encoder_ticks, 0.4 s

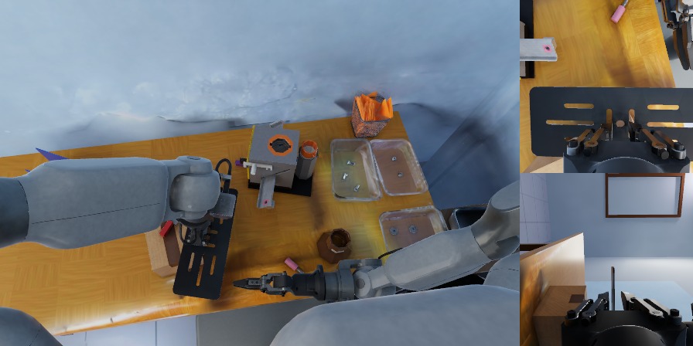R joints 19 40 -120 118 -40 -12 49, 233 66 173, 14 99 0, 0 0 100, 21. L joints 104 68 -64 -119 -65 33 37, 347 128 184, 0 1 -100, -97 26 0, 24. Camera 103 34 990, 44 -6 -90, -13 -99 0
2259,2508,687,3389,1595,1913,2602,21,3235,2822,1323,698,1311,2427,2464,24

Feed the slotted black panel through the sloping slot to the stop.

2227,2576,741,3381,1639,1881,2572,22,3234,2822,1323,697,1310,2426,2464,21
